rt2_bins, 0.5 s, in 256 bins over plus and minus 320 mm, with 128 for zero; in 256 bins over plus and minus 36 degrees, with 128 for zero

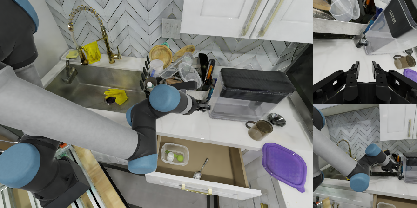R 616 -211 174, 69 -5 -72, 42 -78 46, 27. Camera 227 -385 678, 42 47 -77, 75 -66 0

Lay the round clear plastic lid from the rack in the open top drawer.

0 137 161 141 88 71 182 174
